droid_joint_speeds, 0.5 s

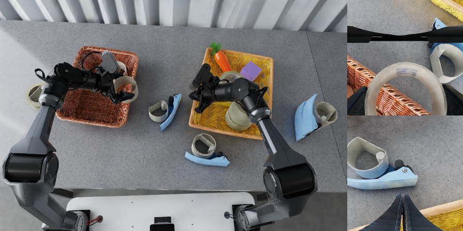R joints 11 99 -79 36 53 -65, 395 -114 127, 32 56 -76, 86 -51 -1, 0. L joints -5 110 -92 -46 63 73, 433 122 137, 30 -65 -70, -89 -45 3, 82. Camera -2 -1 868, 40 -5 -92, -4 -100 4

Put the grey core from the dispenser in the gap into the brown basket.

[-0.29, -0.30, 0.09, -0.07, 0.15, 0.17, 1.00, 0.23, 0.05, -0.07, 0.04, -0.07, -0.09, 0.28]
